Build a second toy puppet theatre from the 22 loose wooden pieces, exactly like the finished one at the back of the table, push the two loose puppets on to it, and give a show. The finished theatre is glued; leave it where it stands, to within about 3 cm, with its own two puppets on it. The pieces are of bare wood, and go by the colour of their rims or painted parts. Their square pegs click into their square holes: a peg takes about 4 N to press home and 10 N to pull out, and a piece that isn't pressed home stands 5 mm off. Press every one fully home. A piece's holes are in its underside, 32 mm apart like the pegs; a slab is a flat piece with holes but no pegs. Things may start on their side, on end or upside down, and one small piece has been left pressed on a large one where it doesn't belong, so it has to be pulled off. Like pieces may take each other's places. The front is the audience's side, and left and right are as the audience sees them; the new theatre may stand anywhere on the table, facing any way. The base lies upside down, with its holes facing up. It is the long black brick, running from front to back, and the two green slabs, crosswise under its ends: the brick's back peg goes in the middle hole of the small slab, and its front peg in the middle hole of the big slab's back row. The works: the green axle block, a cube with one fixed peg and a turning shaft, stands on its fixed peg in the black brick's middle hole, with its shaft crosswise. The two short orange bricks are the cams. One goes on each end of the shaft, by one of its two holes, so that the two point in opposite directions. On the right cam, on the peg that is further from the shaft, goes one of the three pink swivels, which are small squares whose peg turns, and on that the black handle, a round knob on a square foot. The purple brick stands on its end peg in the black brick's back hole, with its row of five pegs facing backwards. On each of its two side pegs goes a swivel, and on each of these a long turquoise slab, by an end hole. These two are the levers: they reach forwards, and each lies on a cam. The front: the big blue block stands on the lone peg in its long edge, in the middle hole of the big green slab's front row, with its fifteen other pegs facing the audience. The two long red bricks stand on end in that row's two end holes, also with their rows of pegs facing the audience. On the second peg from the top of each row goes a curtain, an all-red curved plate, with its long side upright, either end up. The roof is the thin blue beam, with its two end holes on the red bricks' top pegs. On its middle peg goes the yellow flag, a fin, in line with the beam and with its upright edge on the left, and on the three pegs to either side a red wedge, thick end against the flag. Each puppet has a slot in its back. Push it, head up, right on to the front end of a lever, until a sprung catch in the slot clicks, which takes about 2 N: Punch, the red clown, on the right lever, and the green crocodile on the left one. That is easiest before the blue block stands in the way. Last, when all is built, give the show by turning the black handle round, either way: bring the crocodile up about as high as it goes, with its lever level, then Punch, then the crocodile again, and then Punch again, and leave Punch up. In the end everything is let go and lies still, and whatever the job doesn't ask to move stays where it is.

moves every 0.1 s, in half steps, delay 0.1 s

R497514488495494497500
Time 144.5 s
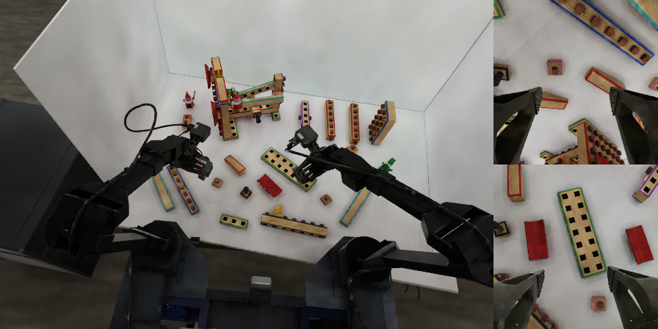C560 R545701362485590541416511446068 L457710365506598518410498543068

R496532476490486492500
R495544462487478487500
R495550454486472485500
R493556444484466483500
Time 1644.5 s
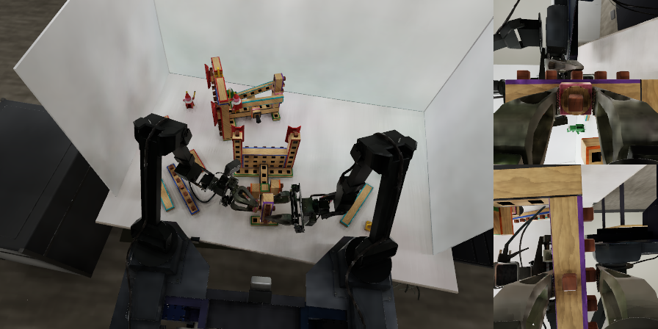C560 R515716333403524501502503600043 L508715334588516455482598499031

R504508493 L500500500
R504508491
R505508495495502497490 L498500500
R504508493
R502508491 L504498499
R499506488498498499490 L511498502501502498490
R499506488 L507502494
R501506487 L506506488500502500490
R502506489 L504508483500504500490
R501508487 L501512477499506502490
R501506487 L500516475497506503490
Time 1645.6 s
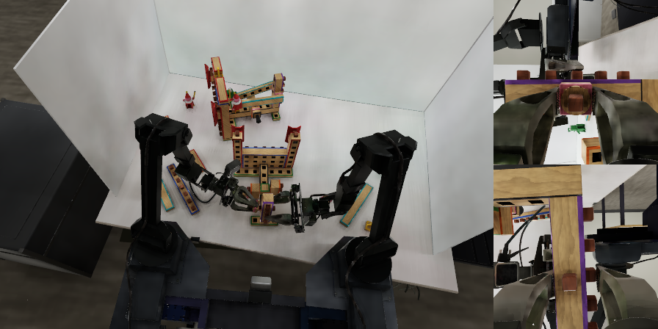C560 R515716333403524501502503600043 L508716334588515455482598499031

R501506487 L502516473499508502490
R501506487 L501514471499508502490
R502506489 L501512471499508502490
R502506489 L499510471498506500490
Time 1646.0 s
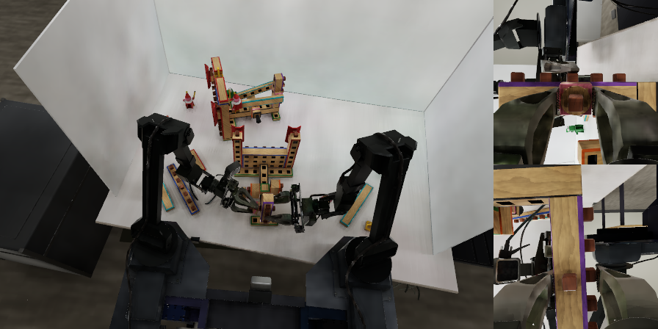C560 R515716333403524501502503600043 L508717334588515455482598498031

R501506487 L500508473498504499490
R500506490 L501508477497500497490
R501506487 L501508479497498495490
R501506487 L502506481498496492490
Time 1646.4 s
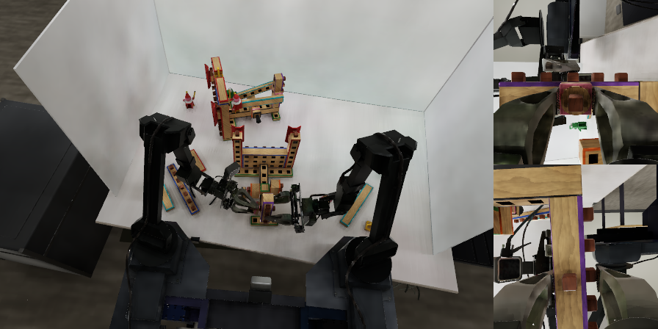C560 R515716333403524501502503600043 L509717334590512458486599498031

R502506489 L502504483498494492490
R501508487 L502504483496494493490
R500506490 L502506483496492493490
R502508489 L503504487498492492490
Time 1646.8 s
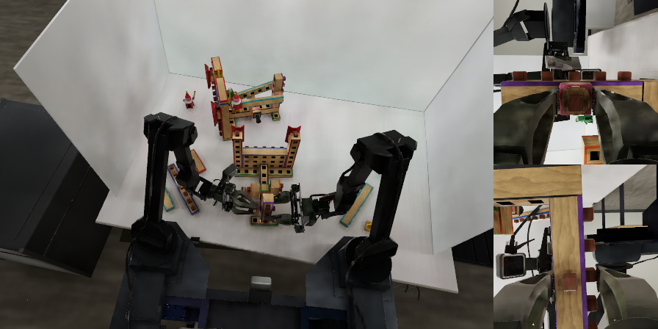C560 R515716333403524501502503600043 L509717334593506464493600498031

R502506489 L504502489498494492490
R501506485 L506502492498494492490
R500506490 L506500492498494492490
R501506487 L508498492
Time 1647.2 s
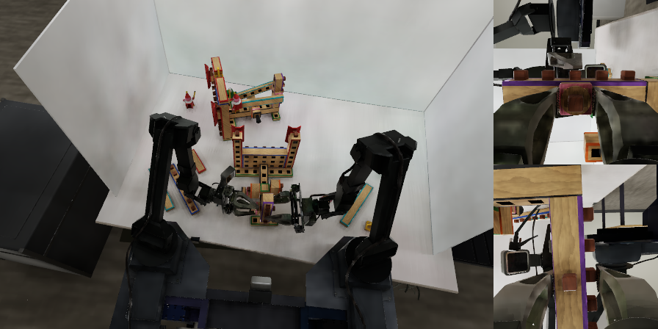C560 R515716333403524501502503600043 L510717334595501469498600497031

R499506486 L508500490
R499506486 L508500492
R499506486496496499490 L508500492
R499506486 L510500491502504500490
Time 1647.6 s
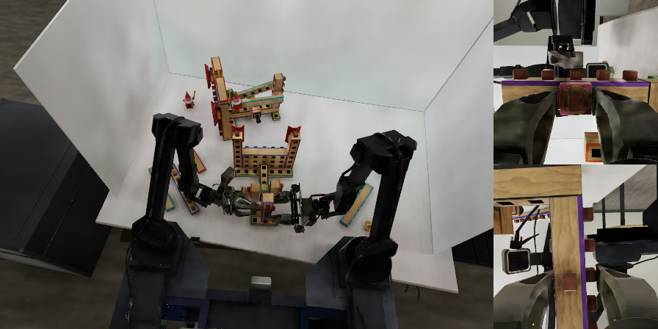C560 R515716333403524501502503600043 L510717334596499471500600497031

R496506484 L511500493
R496506484 L512498491
R496506484 L510498491
R497506486 L510498489
R497504486 L510500489
R501506485 L508498492
R501508487495498497490 L506498492
R504508491 L505498495500502500490
R506508492495500497490 L503498495
R504506493 L503498495
R504506491 L503498495
R504506491 L503500495
R504506491 L503498495
R504506493 L503500495
R504506491 L503500495
R506506490 L503498497
R506508490 L503498495
R506508490 L503498495
R504506491 L503500497
R504508493 L503498495
R504506493 L503498495
R504506491 L503498495
R504506491 L503498495
R505508495 L503498495
R504508491 L503498495
R504506491 L503500495
R506508492 L503500495
R502506489496498499490 L507500496
R496504484498496499490 L511498495502504500490
R496504484 L509500494
R493504479498494499490 L513498493
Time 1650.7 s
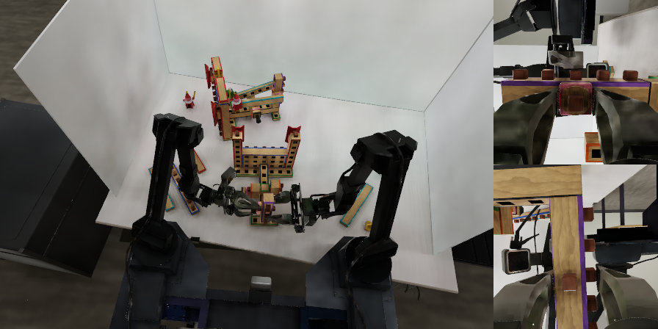C560 R515716333403524501502503600043 L511717334596499471500600497031

R491502478498492500490 L517498492504506499490
R491502478498492500490 L515498494504506499490
R488502476498490500490 L517498492504506499490
R486500475498490500490 L520498489504506499490
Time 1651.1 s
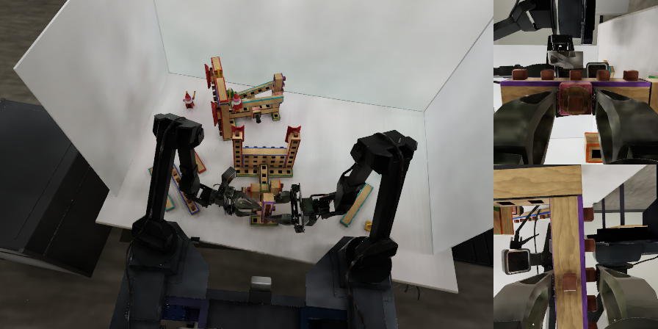C560 R515716333403524501502503600043 L511717334596500471500600497030

R483500473500488502490 L520496489505508497490
R483502471498488500490 L521496491506506499490
R485500471498488500490 L519496492504506499490
R483500473500488502490 L521496491503506497490
R485500473498490500490 L521496491503506497490
R487500472498490500490 L518496490504506499490
R491502478498492500490 L515498492504506499490
R494504481498494500490 L515498492504506499490
R496504482498494499490 L511496495
R495504481498494499490 L511498495
R498504484496496499490 L509498494502504500490
R499504488498498499490 L507498496
R502506491 L505498495
R504506493495502497490 L504500499500502500490
R504506491 L503498497
R504506493 L503500497
R504506493 L503498497
R504506493 L504498499
R504506493 L503500497
R504506493 L503498497
R504506493 L503498497
R504506493 L503498497
R504506491 L503498497
R504506491 L503498497
R504506493 L503498495
R504506493 L503498497
R504508491 L503498497
R504506493 L503498497
R504506493 L503500497
R504506493 L503498497
R504506493 L503498497
R504508493 L504498499
R504506493 L503498497
R504506493 L503498497
R504506493 L504498499
R504508493 L503498497
R504506493 L503498497
R504506493 L503498497
R504506491 L504498499
R503506493 L503498497
R502506491 L503498497502502500525
R503506493 L503498497502502500525
R504506493 L504498499502502500521
R504506493 L503500497
R504506493
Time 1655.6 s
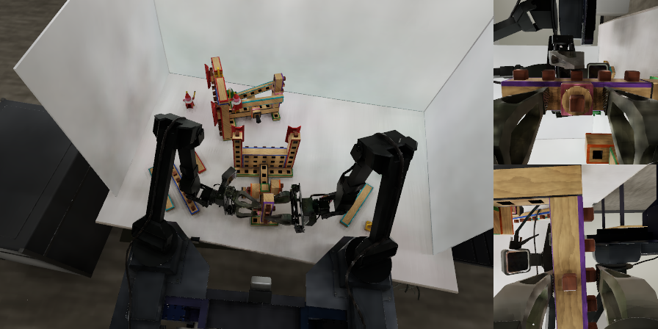C560 R515716333403524501502503600043 L511717334596499471500600497054

R505506495
R504506493
R505506495 L503500497
R504508491
R504506493 L492502494500500500500
R504506493 L481502488
R504506493 L474504484499500502500
R504506493 L477504491
R504506493 L472500494495500503507
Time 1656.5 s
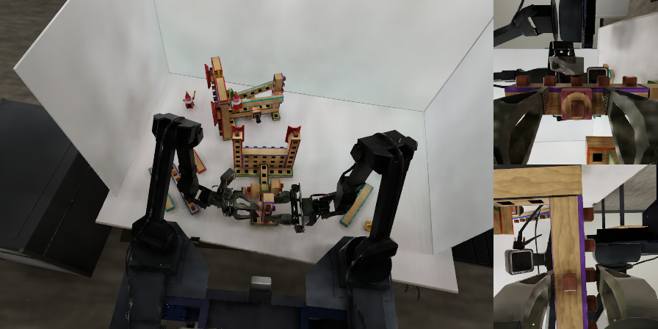C560 R515716333403524501501503600043 L509717332595499470500600497054

R504508491 L469496491493506504507
R504506493 L464494494491506504500
R503506495 L470492497494504501500
R504506493 L470492503491508506500
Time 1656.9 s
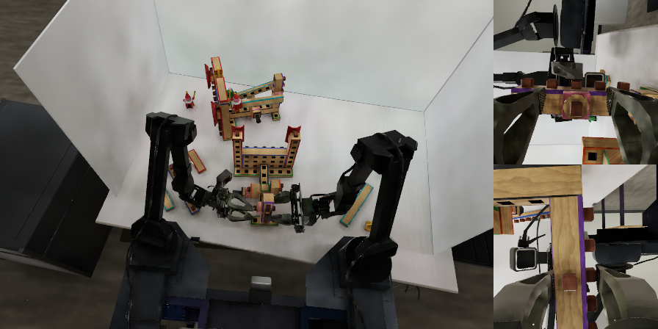C560 R515716333403524501502503600043 L505717330594500466498600493061

R504508491 L468492503486516511500
R504506493 L468494512486516511500
R504506493 L467498516491514514500
R505506495 L465500516491514516500
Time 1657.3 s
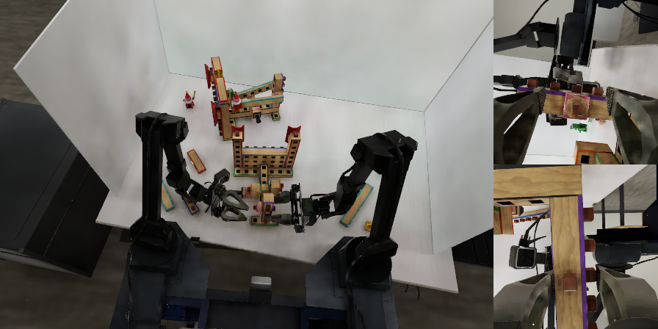C560 R515716333403524501502503600043 L500715330590502457490598484061

R504508493 L463502517492512518500
R504506491 L470502513495510514500
R504506491 L472504513497508513500
R504506491 L469506516498506517500
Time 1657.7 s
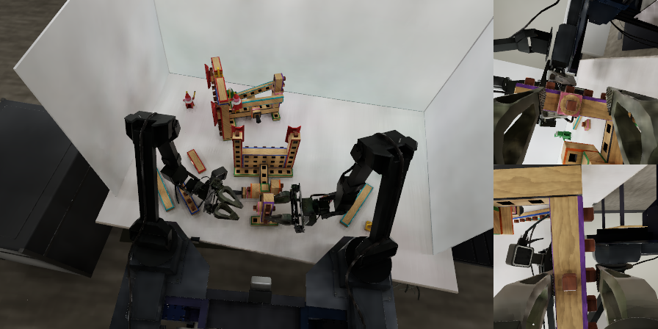C560 R515716333403524501502503600043 L495716330586508449479595479061

R504508493 L465508518496506519500
R504506493 L467508518498506517500
R504508491 L468508520498506517500
R504508493 L466508520498504519500
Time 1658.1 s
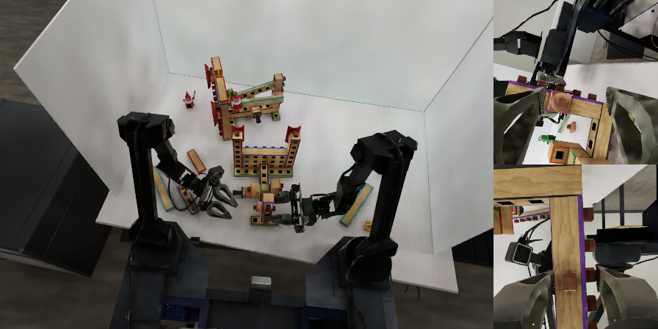C560 R515716333403524501502503600043 L490717331581514444467591476061

R504506493 L464508521499502521500
R503504495 L462510523501502520500
R504506493 L475508518501500514500
R504506493 L475506518503500514500
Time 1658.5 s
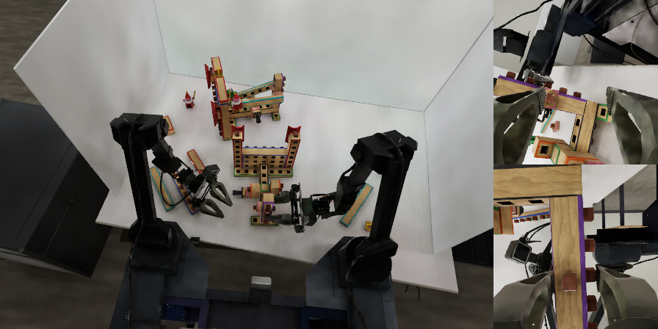C560 R515716333403524501502503600043 L484718333577522441456586475061

R504506493 L472508519500500516500
R504508491 L465510525501498520500
R504508493 L462510523501498520500
R504506493 L472508521502498516500
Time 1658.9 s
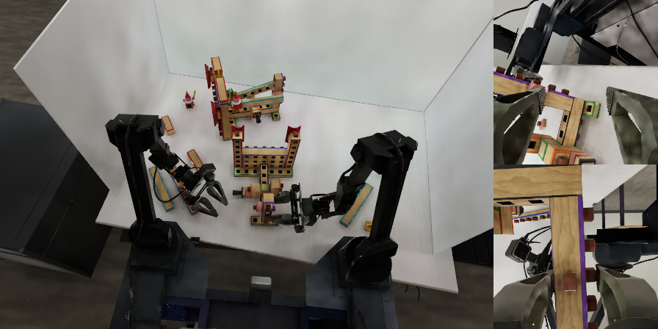C560 R515716333403524501502503600043 L480719334573529439447581475061

R504508491 L472508521502498516500
R504506493 L468508522502498518500
R504506491 L463508527505496519500
R504508493 L463508525503496520500
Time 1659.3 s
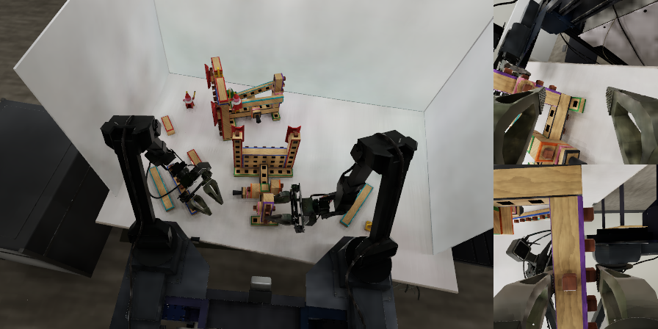C560 R515716333403524501502503600043 L475721335569536437438574474061

R504508493 L469508526504496518500
R504506493 L471508523504496518500
R504506493 L467508524502496518500
R504506493 L463508525503494520500
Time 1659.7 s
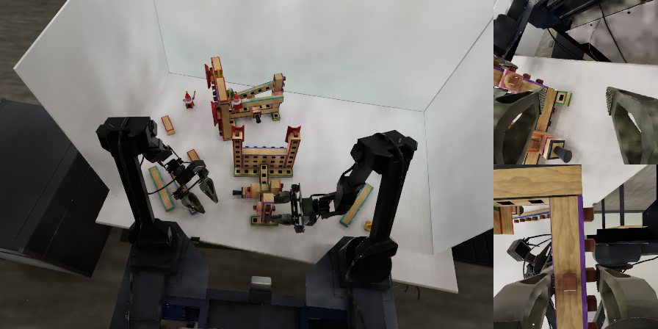C560 R515716333403524501502503600043 L470722337565543437431567475061

R504506493 L461508528503494522500
R504508493 L467506524504494518500
R504506493 L469506524504494518500
R504506493 L465506525505494519500
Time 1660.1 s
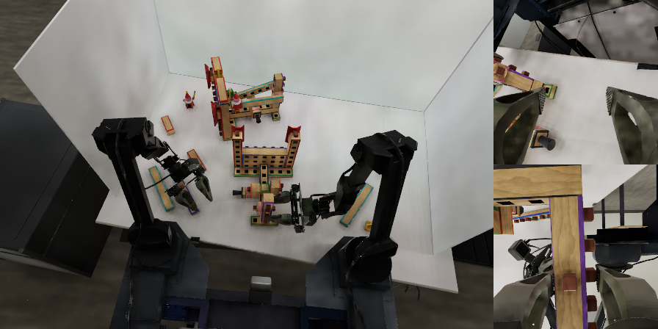C560 R515716333403524501502503600043 L465723339560550438424559473061

R504508493 L463506527505492519500
R504506493 L461506528505492519500
R504506493 L463506527506492517500
R504506493 L465504525506492517500
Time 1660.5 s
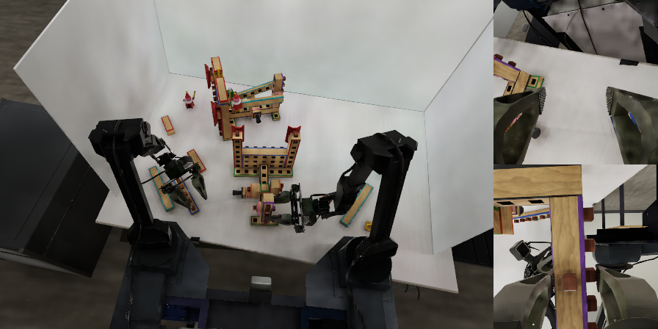C560 R515716333403524501502503600043 L460724341556556439418551472061

R504506493 L463504525505492519500
R504508493 L461504526505492521500
R504506493 L459504526505490521500
R504508493 L463502525506490519500
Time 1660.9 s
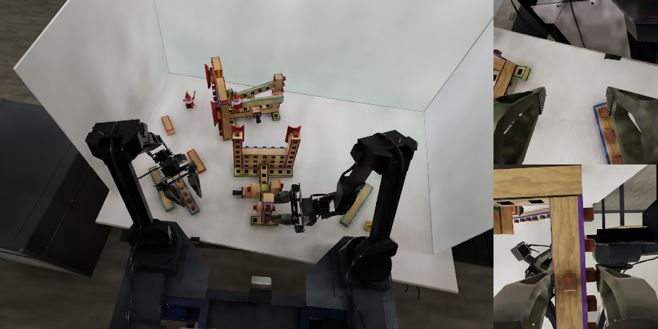C560 R515716333403524501502503600043 L455725344551563441414542470061

R504506491 L463502527506490517500
R504506493 L461502528506490519500
R504506493 L459502528506490519500
R504506493 L457500526506490519500
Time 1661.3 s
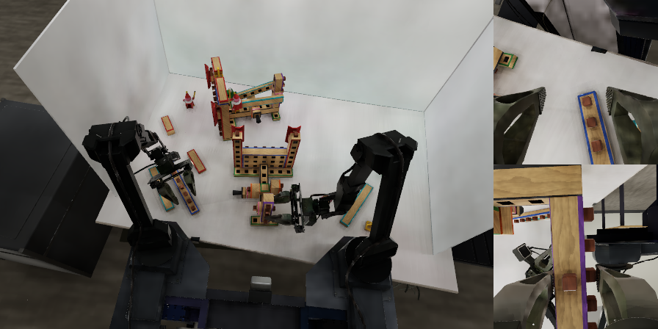C560 R515716333403524501502503600043 L449725346546568443411533468061

R504506491 L461500526506490519500
R504506493 L461500526506490519500
R504508493 L459500528506488519500
R504506493 L459498526506488519500
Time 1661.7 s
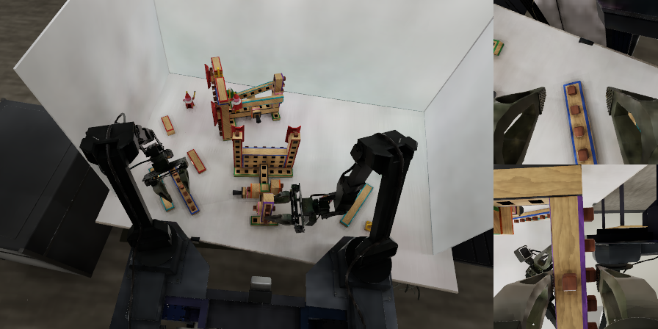C560 R515716333403524501502503600043 L444725348540573445409524465061

R504506493 L457498526508488519500
R504506493 L459498526508490519500
R505506495 L459498526508488519500
R504506493 L456500525506488519500
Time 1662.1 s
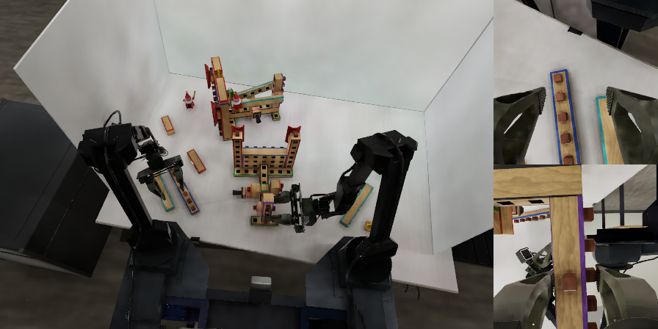C560 R515716333403524501502503600043 L438725350535578448409515461061

R504506493 L454500525508488519500
R504508491 L454498523506488519500
R504506493 L456498525508488519500
R504506491 L466510520508488515500
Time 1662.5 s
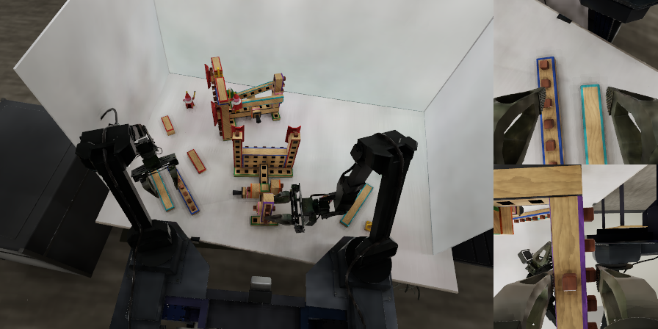C560 R515716333403524501502503600043 L433725352530582451410507457061

R504506493 L472520519507490511500
R504506493 L474528512504492509500
R504506493 L478530509502492508500
R504506493 L481528506502494508500
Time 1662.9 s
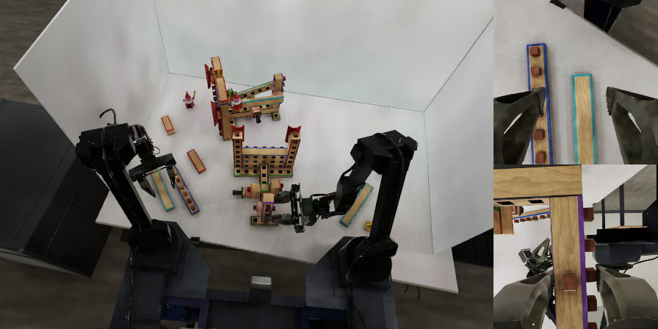C560 R515716333403524501502503600043 L429728353526585454411503455061

R504506493 L482528504501492506500
R504506493 L482526504501492506500
R504506493 L482522502499492506500
R504506493 L485518499499494504500
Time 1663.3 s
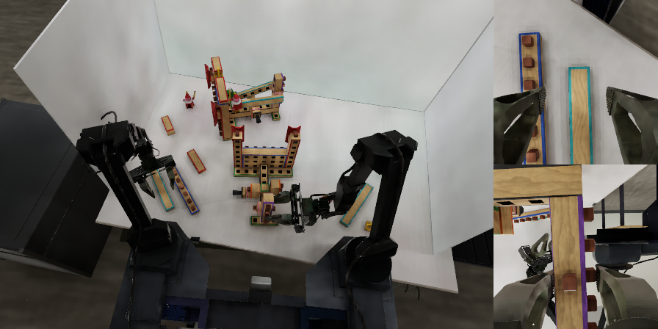C560 R515716333403524501502503600043 L428732354524586455411501454061

R504508493 L491516496499494502500
R504508491 L493516496
R504506493 L494516493
R504506493 L497516495
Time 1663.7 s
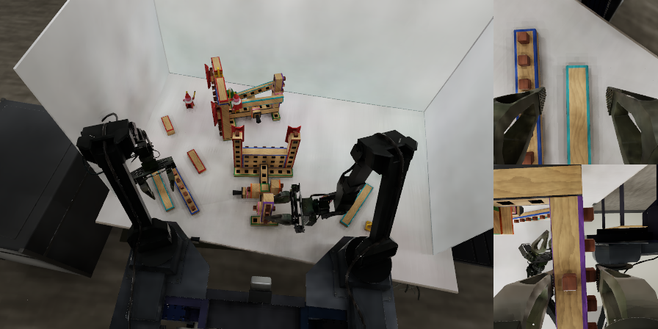C560 R515716333403524501502503600043 L427734354524586455411500454061

R504506493 L497516495
R504506493 L496516493
R504508491 L497514495
R504506493 L499514494
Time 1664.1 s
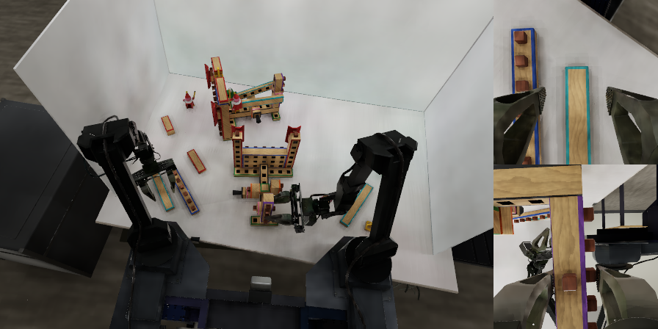C560 R515716333403524501502503600043 L428736353524586455412500453061

R505508495 L497514495
R504506491 L499516494
R504506493 L497514497
R504506493 L499514494
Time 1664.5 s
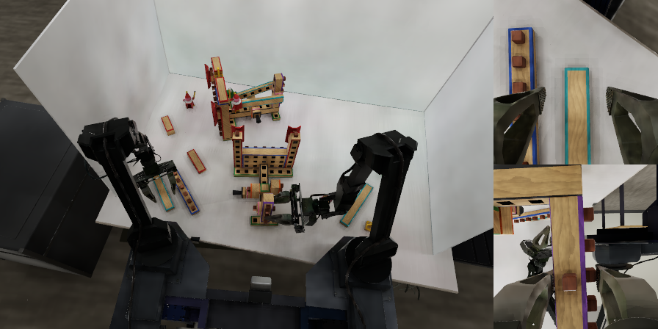C560 R515716333403524501502503600043 L428738352524586455412500453061

R504506493 L498514492
R504506493 L497512497
R504508493 L495508497
R504508493 L497506497
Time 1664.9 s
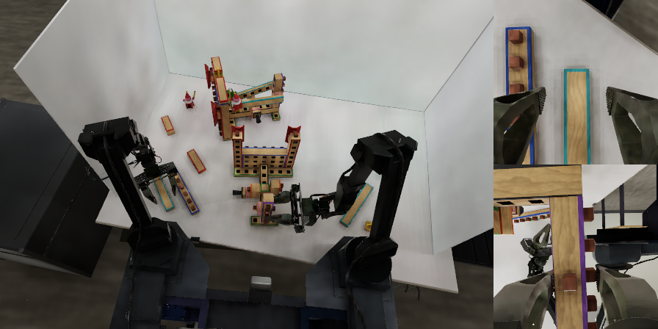C560 R515716333403524501502503600043 L428739352524586455412500453061

R504508493 L498504499
R504506493 L496504499
R504508493 L496504499
R504506493 L496504499
R505504495 L496504499
R504506493 L498502500
R504506493 L498502500
R504506493 L496504501
R504506493
R504506493 L496502499
R504506491 L498502499
R504506493 L497504497
R504508493
R504504493
R504506493
R504506493
R504506493
R504506493
R504506493
R504506491
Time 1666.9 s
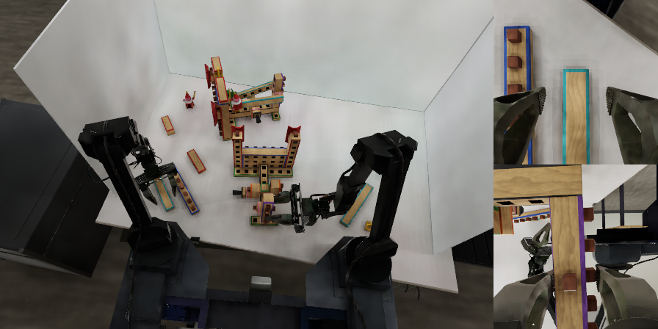C560 R515716333403524501502503600043 L428740352524586455412500452061

R504506493
R504506493
R505506495
R505506495 L501504498502502500500
R504506493 L504508493501504498500
R504506493 L506512492503504497500
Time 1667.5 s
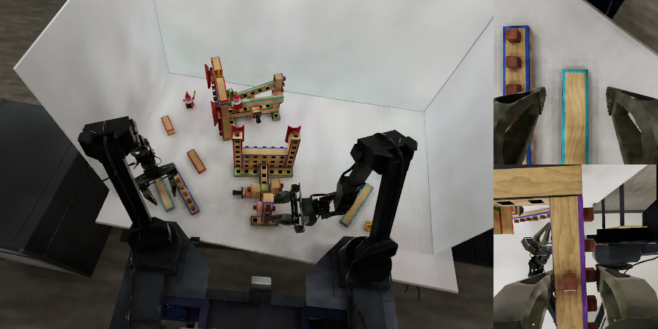C560 R515716333403524501502503600043 L428740351524586455412499452061

R504504493 L506512492
R504506493 L505512495
R504506493 L505512495
R504506493 L505512495
